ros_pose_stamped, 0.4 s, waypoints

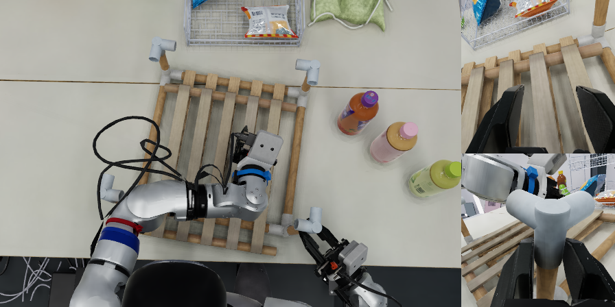R 161 -197 115, 77 64 6, 64 -75 -20, 21. L 351 -105 100, 89 -11 -44, -24 -93 -27, 46. Camera 75 -54 947, 26 0 -96, 1 -100 0
right_pose: {position: {x: 0.1608, y: -0.1973, z: 0.1153}, orientation: {x: -0.663, y: -0.168, z: -0.659, w: 0.314}}
right_gripper: {position: 0.0214}
left_pose: {position: {x: 0.3505, y: -0.1053, z: 0.0998}, orientation: {x: -0.831, y: 0.176, z: -0.526, w: 0.048}}
left_gripper: {position: 0.0457}

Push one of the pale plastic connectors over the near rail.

right_pose: {position: {x: 0.1621, y: -0.1982, z: 0.1127}, orientation: {x: -0.663, y: -0.158, z: -0.659, w: 0.319}}
right_gripper: {position: 0.0151}
left_pose: {position: {x: 0.3440, y: -0.1101, z: 0.0960}, orientation: {x: -0.769, y: 0.454, z: -0.400, w: 0.207}}
left_gripper: {position: 0.0460}
